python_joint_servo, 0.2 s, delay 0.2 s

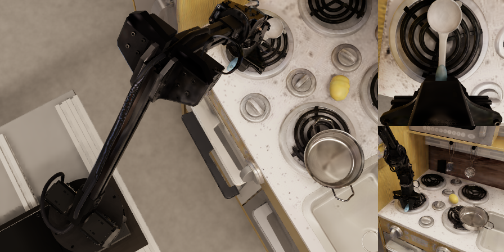R joints 22 41 8 -1 37 7, 334 134 31, 2 0 -100, 28 -96 0, 17. Camera 97 -109 923, 11 20 -97, 87 -49 0
arm.servo_j([0.382, 0.722, 0.147, -0.013, 0.652, 0.117])
arm.gripper.move(0.017)

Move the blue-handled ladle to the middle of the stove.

arm.servo_j([0.382, 0.698, 0.156, -0.013, 0.665, 0.116])
arm.gripper.move(0.010)
